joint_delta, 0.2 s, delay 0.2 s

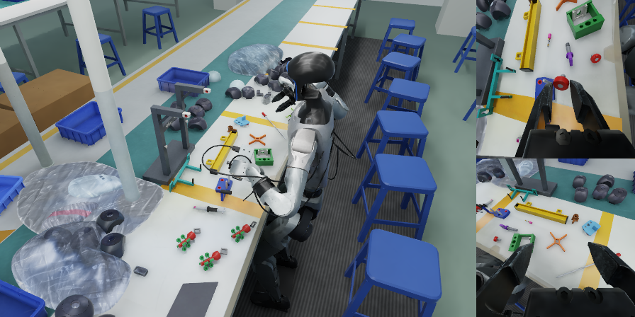R joints 29 -38 -70 -46 34 69 67, 160 -283 176, 74 32 -60, 35 -93 -6, 82. L joints -9 58 -7 -39 -8 32 -65, 216 90 92, 20 -69 -70, -97 -4 -24, 23. Camera -34 966 893, 22 -75 -63, -96 -28 0

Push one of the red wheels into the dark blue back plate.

L290485360624639216473477
